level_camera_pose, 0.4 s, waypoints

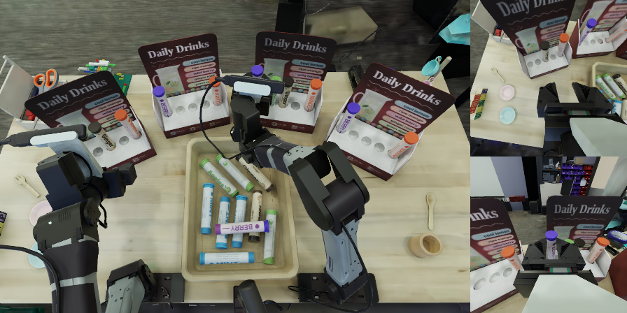R 54 668 572, 20 8 98, 98 -3 -20, 26. L -316 660 280, -10 71 70, 99 0 14, 49. Camera 844, -1 90 43, 100 2 0
R513667393520508598598497480026 L421665320490571570599500514049

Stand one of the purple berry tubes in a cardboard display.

R513674394520512597598494481009 L421665320490571569599500514050
